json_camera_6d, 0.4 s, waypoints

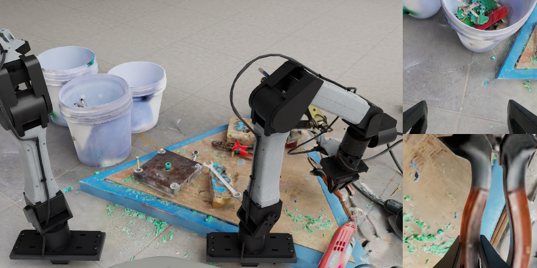R 340 137 1161, -10 73 68, 92 -18 34, 15. L -467 -118 1146, 25 42 87, 90 23 -37, 73. Camera 835, 0 -83 -56
{"right": {"position": [0.340, 0.137, 1.161], "rotation": [-0.372, -0.661, 0.651, 0.922, -0.184, 0.339], "gripper": 0.015}, "left": {"position": [-0.467, -0.118, 1.146], "rotation": [0.359, -0.879, 0.314, 0.899, 0.234, -0.371], "gripper": 0.073}}

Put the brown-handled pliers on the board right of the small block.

{"right": {"position": [0.280, 0.134, 1.189], "rotation": [-0.310, -0.673, 0.672, 0.948, -0.167, 0.270], "gripper": 0.000}, "left": {"position": [-0.467, -0.119, 1.146], "rotation": [0.359, -0.879, 0.312, 0.898, 0.235, -0.372], "gripper": 0.074}}
